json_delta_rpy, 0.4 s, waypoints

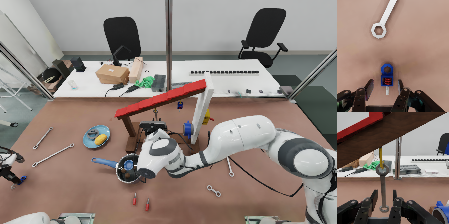R 520 72 289, 94 -3 -34, -3 -100 0, 31. L 245 952 39, -21 9 -97, -39 -92 0, 52. Camera 69 1 930, 63 0 -78, 0 -100 0

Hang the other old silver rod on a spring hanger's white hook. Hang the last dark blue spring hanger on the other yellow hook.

{"right": {"position": {"x": 17.8, "y": 5.7, "z": -8.1}, "rotation": {"roll": 0.4, "pitch": 0.0, "yaw": 0.5}}, "left": {"position": {"x": -4.6, "y": -0.3, "z": -18.0}, "rotation": {"roll": 0.1, "pitch": 0.2, "yaw": -0.2}}}
